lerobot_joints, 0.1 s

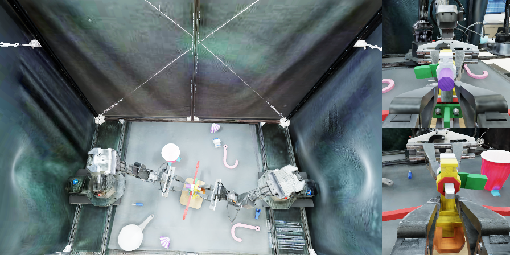R joints 19 16 53 38 -68 -11, -25 -27 118, 26 96 -12, 96 -26 -2, 18. L joints 9 15 56 23 -73 -6, -12 23 134, -23 -97 -1, -97 23 0, 19. Camera -219 16 1240, 44 -1 -90, 1 -100 1
{"right_j1.pos": 18.9, "right_j2.pos": 15.9, "right_j3.pos": 53.4, "right_j4.pos": 38.1, "right_j5.pos": -67.7, "right_j6.pos": -11.2, "right_grip.pos": 29, "left_j1.pos": 9.0, "left_j2.pos": 14.9, "left_j3.pos": 55.8, "left_j4.pos": 23.0, "left_j5.pos": -73.0, "left_j6.pos": -6.2, "left_grip.pos": 31}

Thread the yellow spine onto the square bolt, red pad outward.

{"right_j1.pos": 19.4, "right_j2.pos": 15.8, "right_j3.pos": 53.3, "right_j4.pos": 38.6, "right_j5.pos": -67.7, "right_j6.pos": -11.9, "right_grip.pos": 60, "left_j1.pos": 9.0, "left_j2.pos": 15.1, "left_j3.pos": 55.5, "left_j4.pos": 22.4, "left_j5.pos": -72.8, "left_j6.pos": -5.9, "left_grip.pos": 10}
